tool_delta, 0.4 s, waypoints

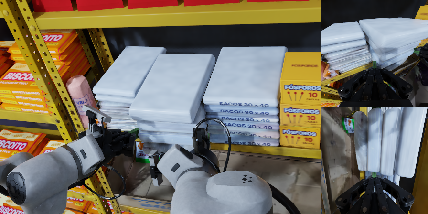R -41 695 715, 9 31 95, 2 -95 31, 0. L -216 697 775, 62 35 71, 75 0 -66, 0. Camera 1056, -13 62 77, 98 21 0

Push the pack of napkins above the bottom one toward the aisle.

R488494488501502500501 L496489489497500500500
